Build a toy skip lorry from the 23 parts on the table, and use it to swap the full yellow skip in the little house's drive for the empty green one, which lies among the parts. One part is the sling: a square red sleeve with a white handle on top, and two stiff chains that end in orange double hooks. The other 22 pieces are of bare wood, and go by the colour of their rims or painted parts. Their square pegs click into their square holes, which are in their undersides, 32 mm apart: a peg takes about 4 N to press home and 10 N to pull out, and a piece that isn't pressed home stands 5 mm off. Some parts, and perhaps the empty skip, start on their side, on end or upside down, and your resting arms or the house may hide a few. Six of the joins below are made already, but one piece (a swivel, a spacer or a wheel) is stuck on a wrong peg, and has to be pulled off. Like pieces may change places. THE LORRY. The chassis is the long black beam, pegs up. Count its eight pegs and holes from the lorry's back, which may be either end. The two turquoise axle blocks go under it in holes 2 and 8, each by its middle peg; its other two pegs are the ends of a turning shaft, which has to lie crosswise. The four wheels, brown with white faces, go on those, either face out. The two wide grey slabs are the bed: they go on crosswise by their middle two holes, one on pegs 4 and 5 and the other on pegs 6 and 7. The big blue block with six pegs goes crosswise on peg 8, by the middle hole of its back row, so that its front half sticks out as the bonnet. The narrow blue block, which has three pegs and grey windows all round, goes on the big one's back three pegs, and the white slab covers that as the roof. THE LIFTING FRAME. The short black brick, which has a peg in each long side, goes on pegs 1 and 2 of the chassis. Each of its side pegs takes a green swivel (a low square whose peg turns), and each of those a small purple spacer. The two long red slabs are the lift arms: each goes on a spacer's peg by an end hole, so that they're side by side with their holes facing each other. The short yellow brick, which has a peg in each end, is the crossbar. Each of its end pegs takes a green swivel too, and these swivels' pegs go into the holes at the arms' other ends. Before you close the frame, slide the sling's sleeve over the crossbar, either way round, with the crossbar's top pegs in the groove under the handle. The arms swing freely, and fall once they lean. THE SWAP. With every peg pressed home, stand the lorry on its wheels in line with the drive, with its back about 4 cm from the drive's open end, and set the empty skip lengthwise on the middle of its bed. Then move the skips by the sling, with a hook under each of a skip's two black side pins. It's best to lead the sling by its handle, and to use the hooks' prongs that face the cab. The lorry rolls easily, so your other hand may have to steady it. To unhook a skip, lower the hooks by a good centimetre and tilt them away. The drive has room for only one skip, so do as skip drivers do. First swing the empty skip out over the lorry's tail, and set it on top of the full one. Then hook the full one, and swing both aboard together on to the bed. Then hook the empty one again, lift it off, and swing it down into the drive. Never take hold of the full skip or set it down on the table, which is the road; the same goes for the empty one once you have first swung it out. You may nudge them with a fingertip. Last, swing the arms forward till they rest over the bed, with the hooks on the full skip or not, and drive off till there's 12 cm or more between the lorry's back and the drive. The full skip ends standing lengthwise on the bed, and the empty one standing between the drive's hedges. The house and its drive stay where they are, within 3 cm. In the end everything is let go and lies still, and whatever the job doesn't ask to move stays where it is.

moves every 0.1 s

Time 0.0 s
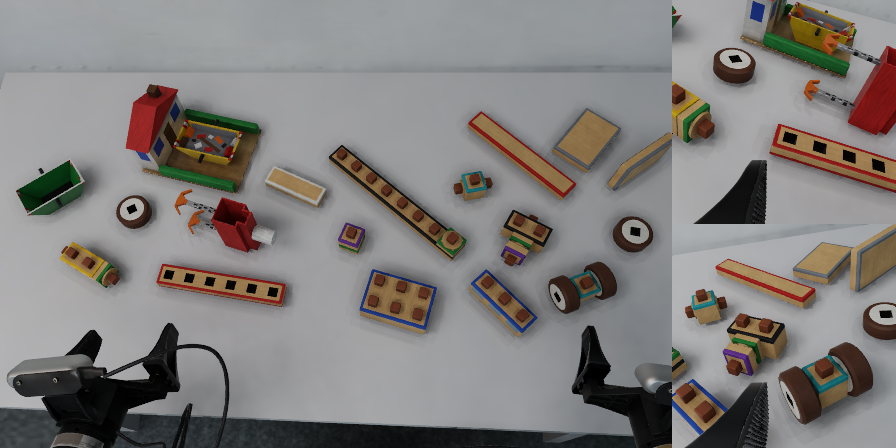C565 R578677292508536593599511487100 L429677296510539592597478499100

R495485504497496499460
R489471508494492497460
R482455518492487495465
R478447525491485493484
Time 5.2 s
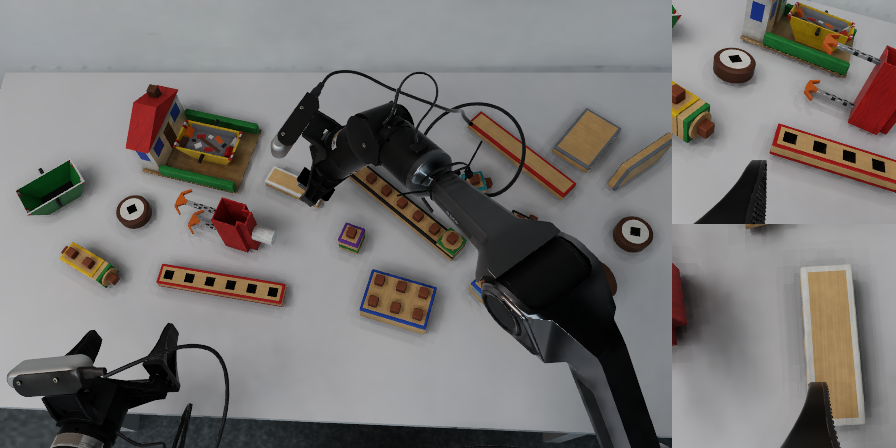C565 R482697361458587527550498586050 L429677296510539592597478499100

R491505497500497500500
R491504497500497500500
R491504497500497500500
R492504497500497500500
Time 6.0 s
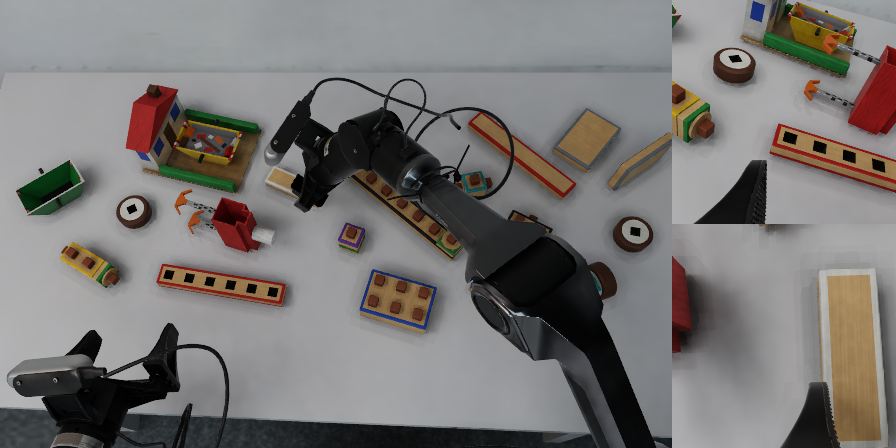C565 R479701361457587525548498588050 L429677296510539592597478499100

R497497498
R497497498
R497498498
R498499498
hold
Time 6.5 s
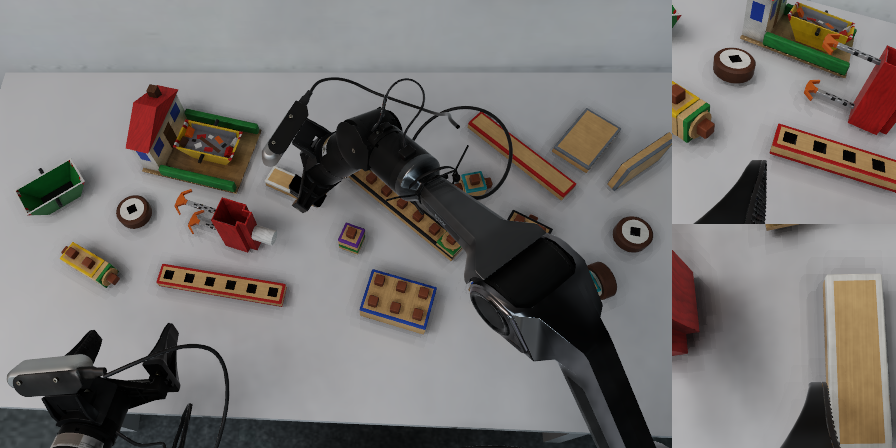C565 R478700360457587525547498588050 L429677296510539592597478499100

hold
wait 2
R496507502
R493513502500499500500
R492516502
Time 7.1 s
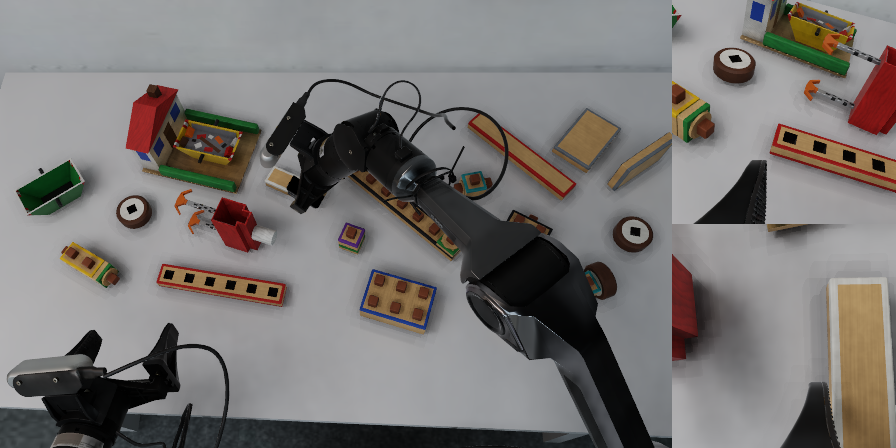C565 R477703360457587524546498589050 L429677296510539592597478499100

R492516502
R493512504
R494509505
R496505504
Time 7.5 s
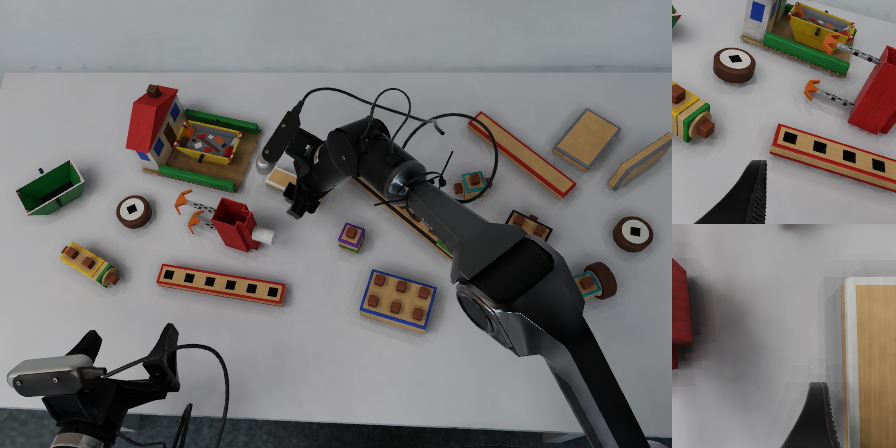C565 R475707361457587523546499589050 L429677296510539592597478499100

R496504504
R496504504
R495506504
R495507504
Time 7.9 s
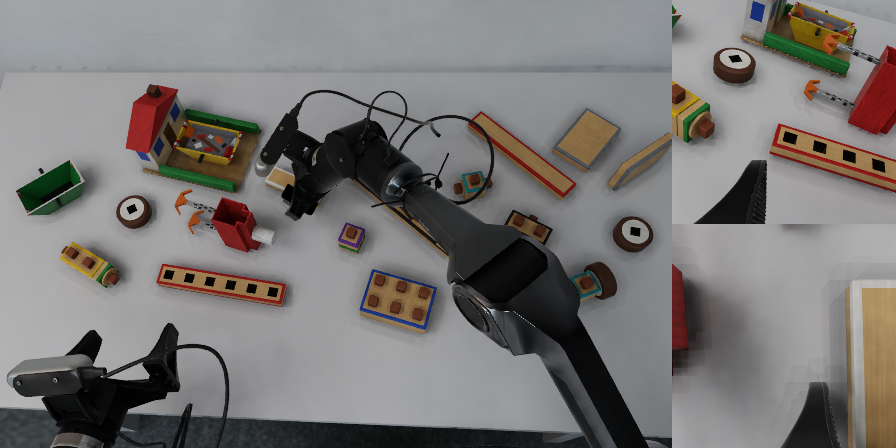C565 R474709361457587523545499589050 L429677296510539592597478499100

R497504504500501501460
R498501504501501501460
R499499503501501501466
R500500503500501501471
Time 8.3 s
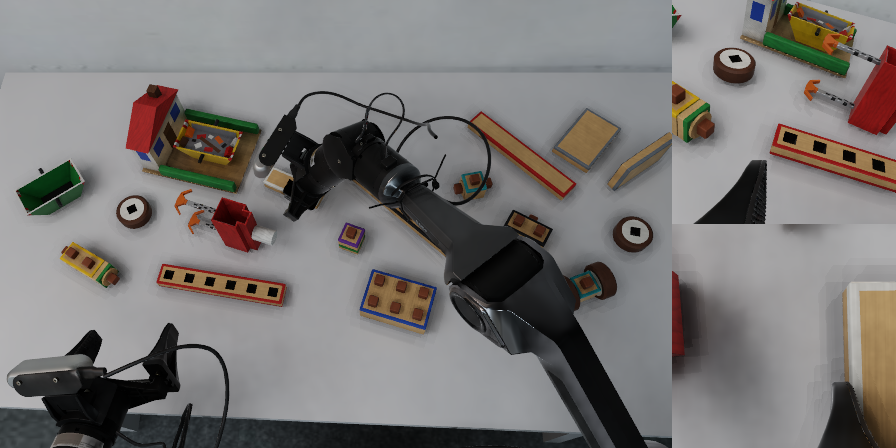C565 R474710361457587523545499589031 L429677296510539592597478499100

R500500503500501501471
R500499503501501501471
R501499502
R501500502
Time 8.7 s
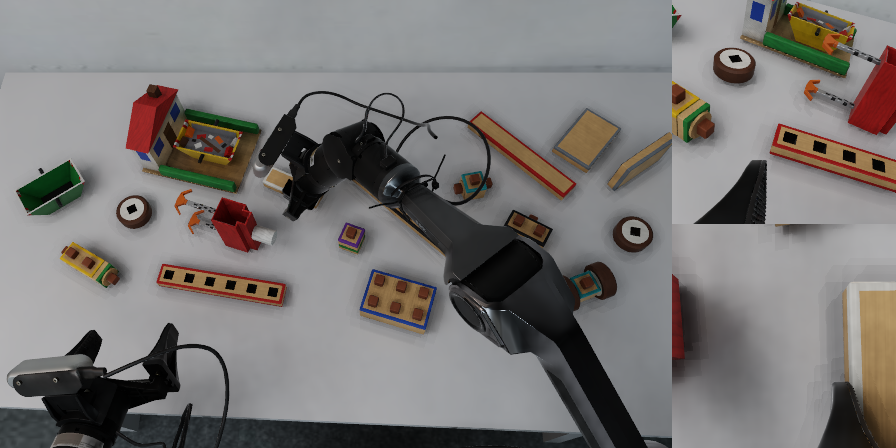C565 R473710362456587523545499589031 L429677296510539592597478499100

hold
hold
hold
hold
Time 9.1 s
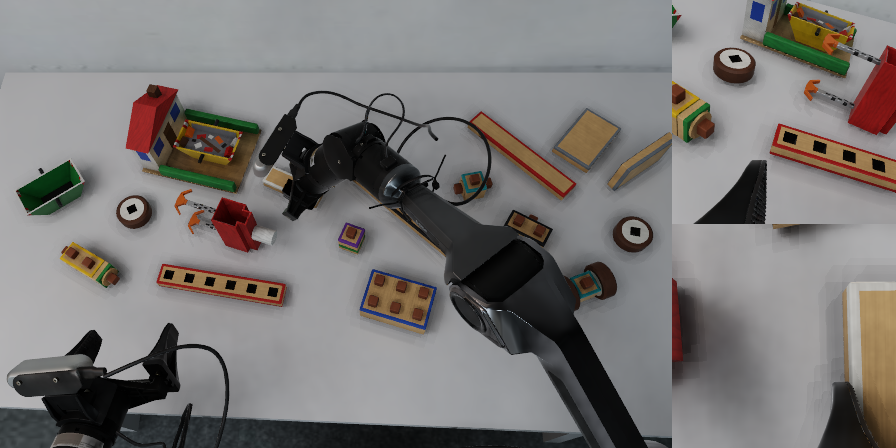C565 R473710362456587524546499589031 L429677296510539592597478499100

R500491500
R499482500
R518471500499502500490
R536462500499504500490
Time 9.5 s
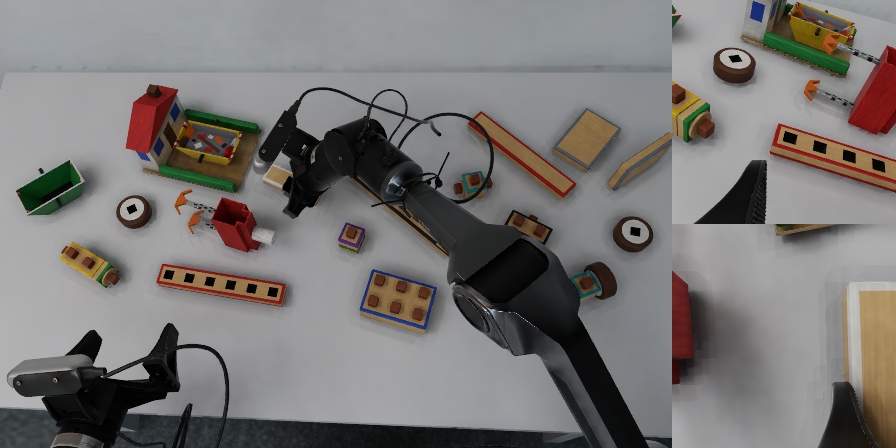C565 R475706361456587523546499589031 L429677296510539592597478499100

R546464499499505501490
R547471499500505501490
R543477497501505501490
R529483497501503501490
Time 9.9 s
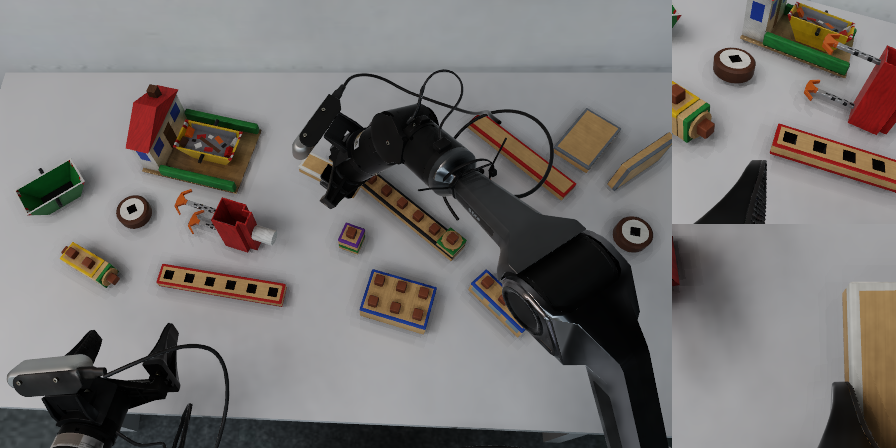C565 R490697359458587525551500586031 L429677296510539592597478499100

R529484494501503501490
R532485491500504501490
R538484489500505501490
R530486493501504501490
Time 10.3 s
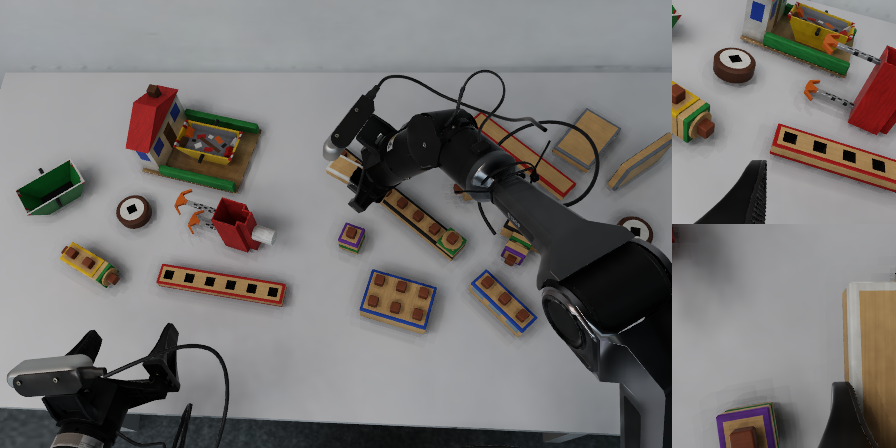C565 R501692355458587526555501583031 L429677296510539592597478499100

R530488491501504501490
R532490486501504501490
R536490483501504501490
R528491488501504501490
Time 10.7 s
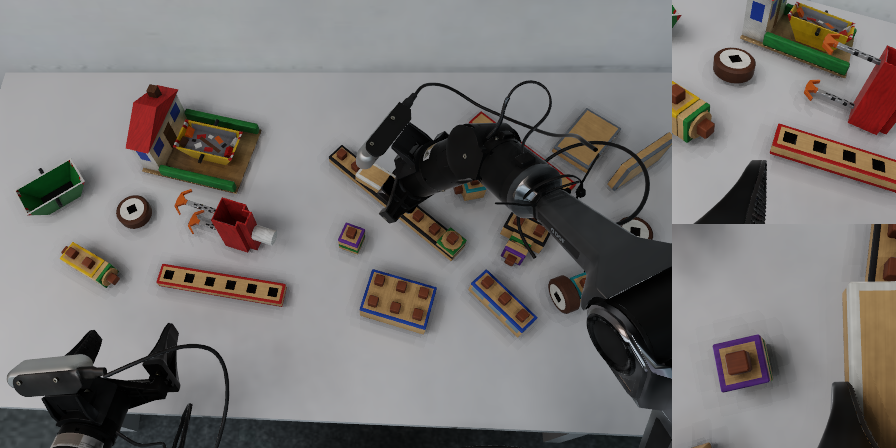C565 R511690350459587528559501581031 L429677296510539592597478499100

R528492486501504501490
R530494482501504501490
R534495478501505500490
R527495484501504500490
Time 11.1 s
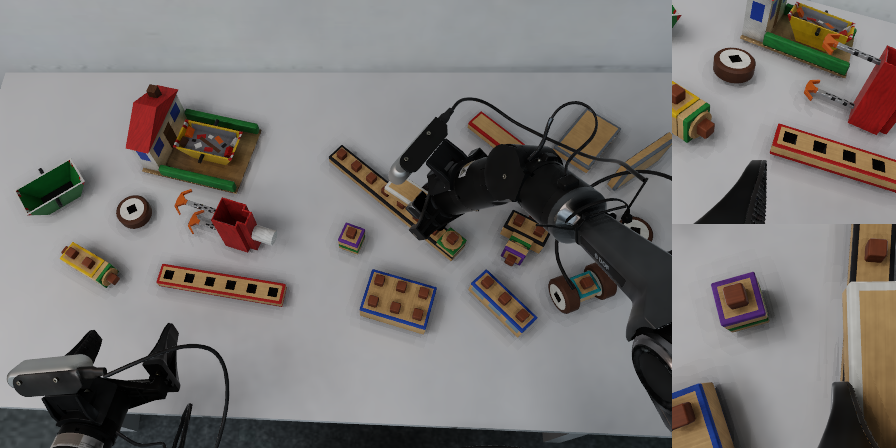C565 R521688342460587530563501578031 L429677296510539592597478499100

R526497483501504500490
R528499479501504500490
R531501474501505500490
R524500480501504500490
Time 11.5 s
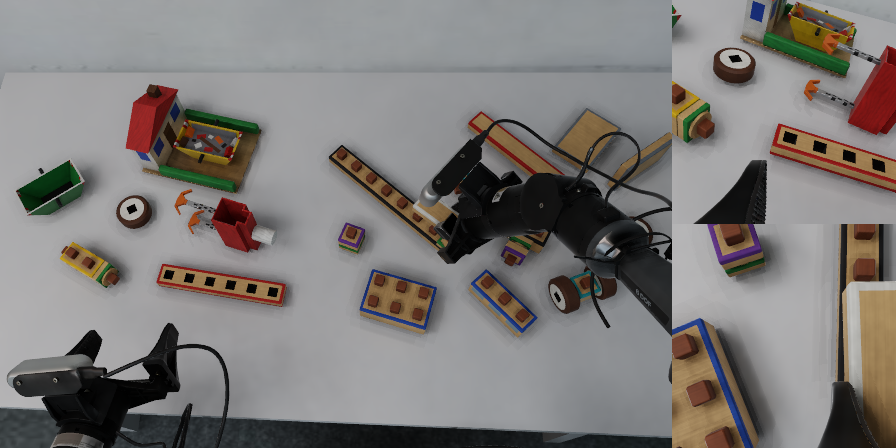C565 R530688334462587533567501575031 L429677296510539592597478499100

R523501480501504500490
R525503477501505500490
R528505472500505500490
R521504479500504500490
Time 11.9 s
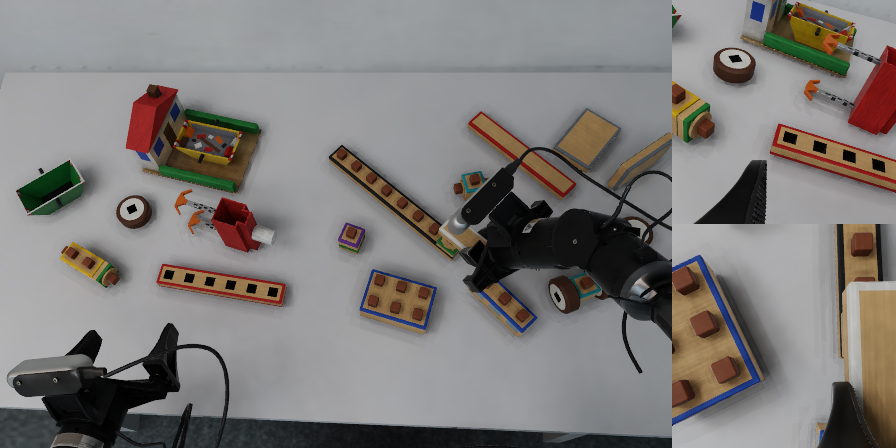C565 R538690325464587535570500571031 L429677296510539592597478499100

R519505479500504500490
R519506479501504500490
R519507478501504499490
R516506481500503499490
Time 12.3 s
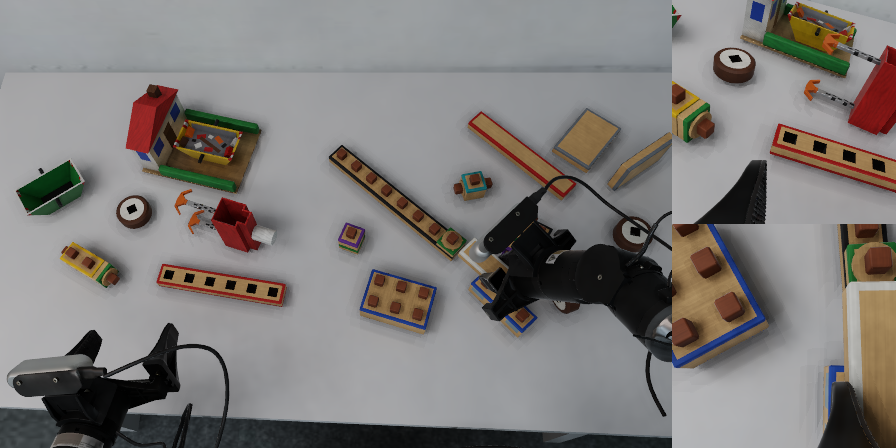C565 R544692317467587536573500568031 L429677296510539592597478499100

R513504485500503500490
R509503491
R506505494
R504506497
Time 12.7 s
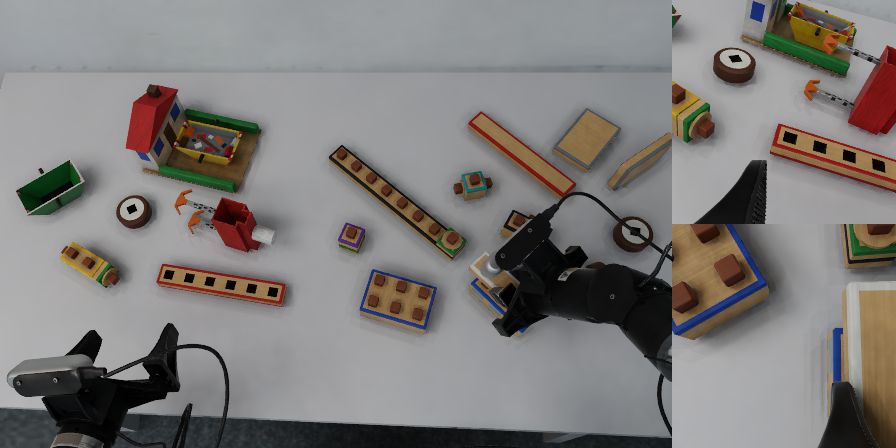C565 R546694314467587537575500567031 L429677296510539592597478499100

R503507497
R503507498500501500490
R503507497
R503508497
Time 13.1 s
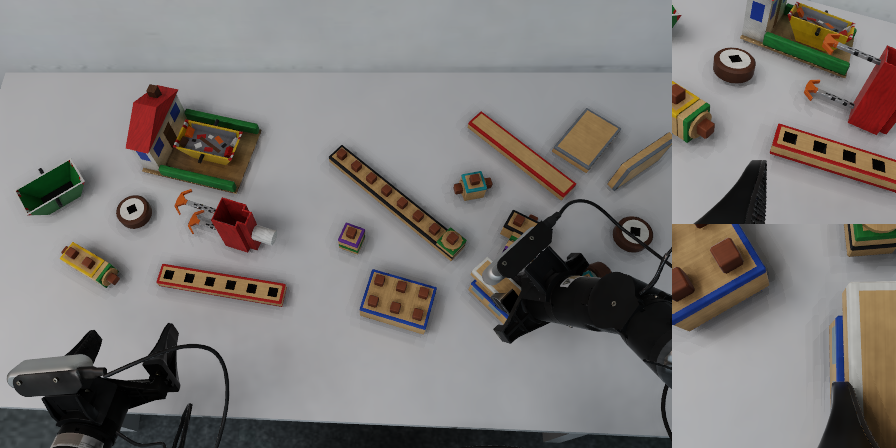C565 R547696312468587538575499566031 L429677296510539592597478499100

R502507498
R501504499
R501503500
R501502500
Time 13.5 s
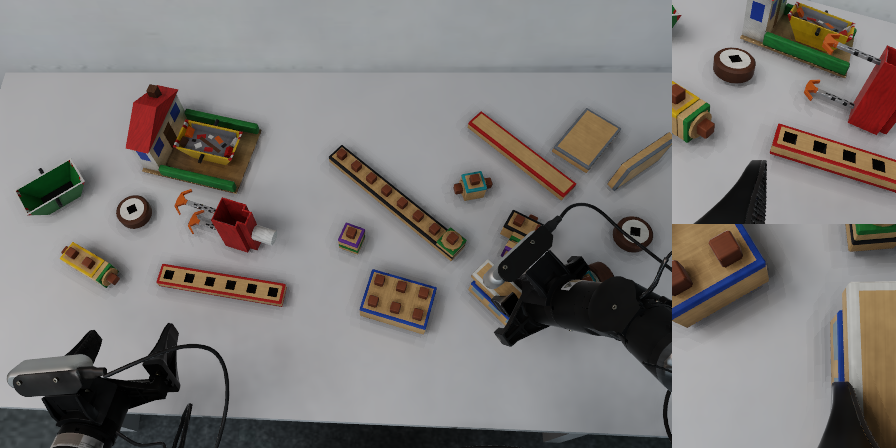C565 R547697312468586538575499566031 L429677296510539592597478499100

R501502500
R501502500
R500502500
hold
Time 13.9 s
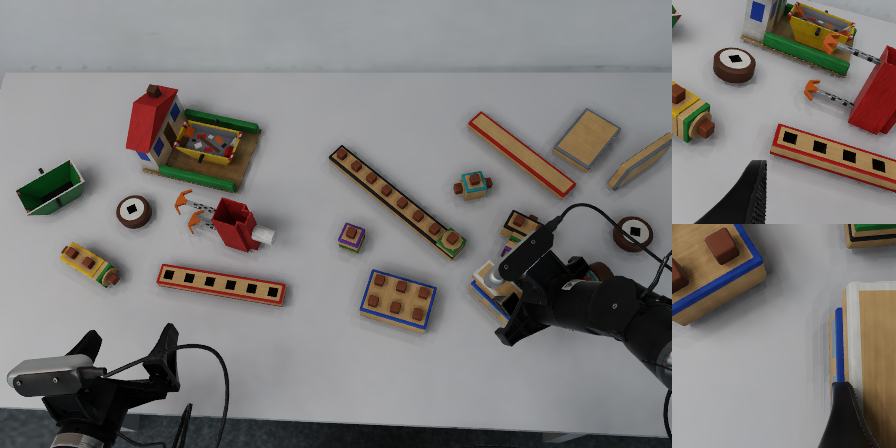C565 R548697312468587538575499566031 L429677296510539592597478499100

hold
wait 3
R500502500500500499490
R501505499
R501505499
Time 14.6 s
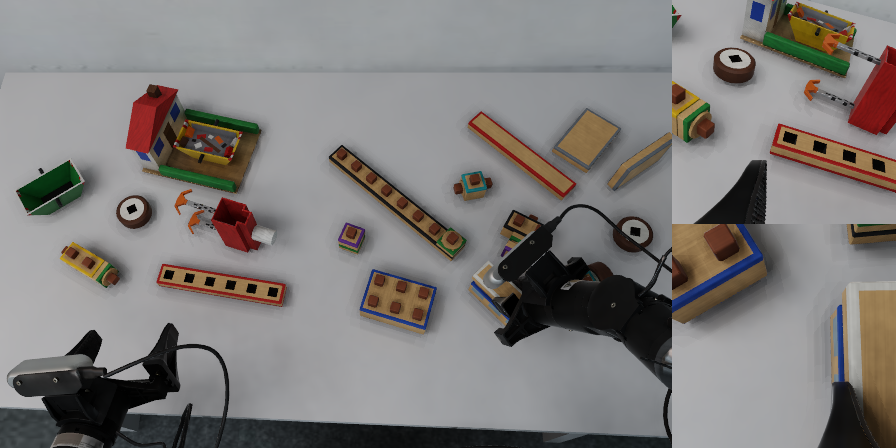C565 R548698312468587537575500566031 L429677296510539592597478499100

R501505500
R501505499
R501506499
R501506499
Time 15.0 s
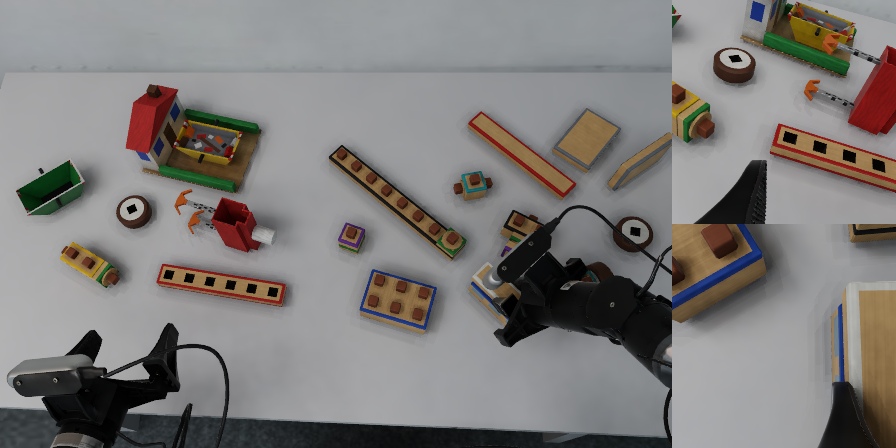C565 R548699312468587537575500566031 L429677296510539592597478499100

R501505499
R501503499
R501503498
R501503498
R502503498
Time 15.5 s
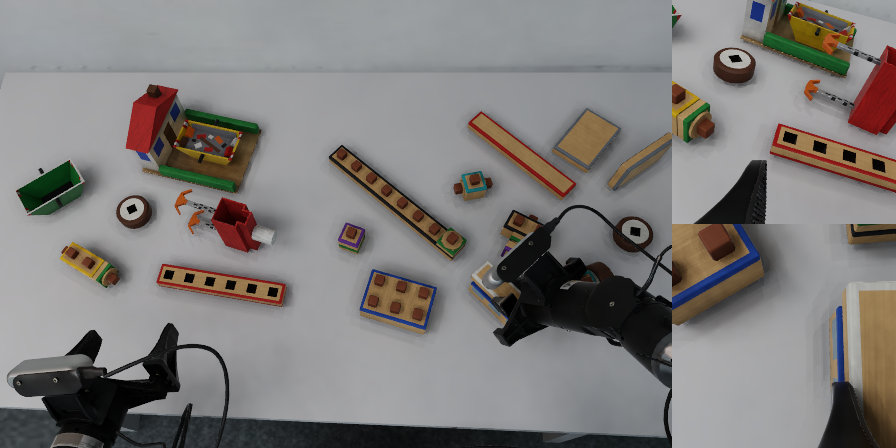C565 R548699312468587538575499566031 L429677296510539592597478499100

R502503498
R501503498
R501503497
R501502497
R502501496
R502501496
R501501496
R501501496
R501501496
R500501496
R500501496
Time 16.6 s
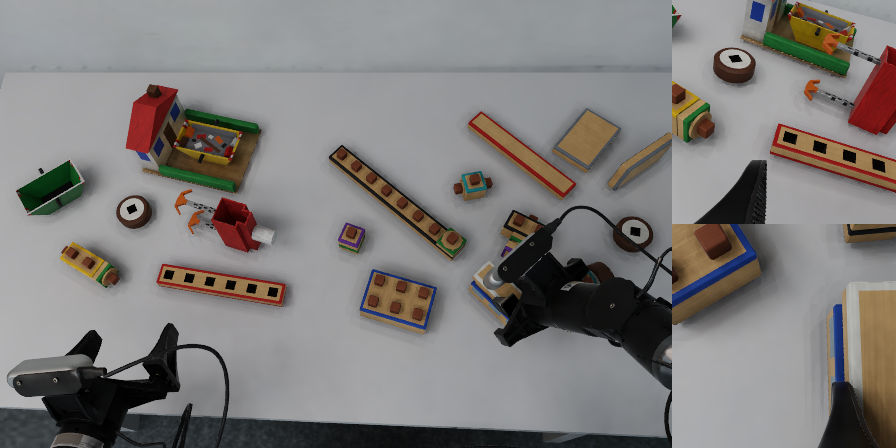C565 R548699312469587539576499565031 L429677296510539592597478499100

R500501497
R500501498
hold
hold
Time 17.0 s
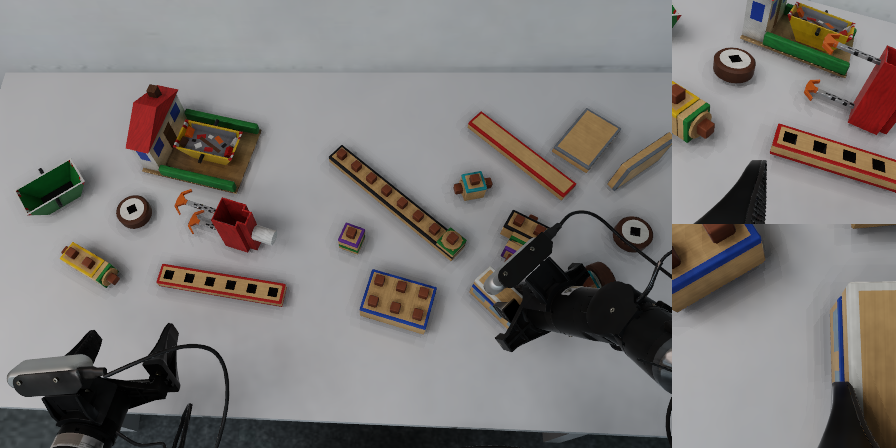C565 R549700311469588537576499565031 L429677296510539592597478499100

R499497503
R499497503
R498495505
R498493507
R499494506
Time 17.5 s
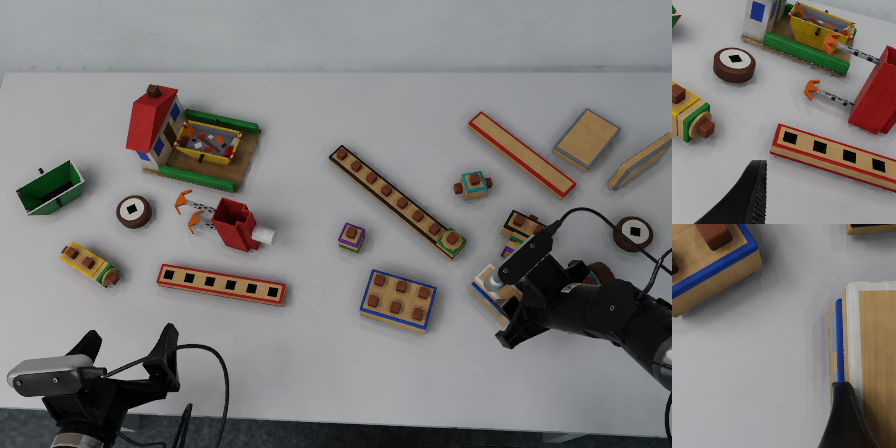C565 R549700312469587538576498565031 L429677296510539592597478499100

R499496504
R499498503
R499498502
R499498502
R499498502
R499498502
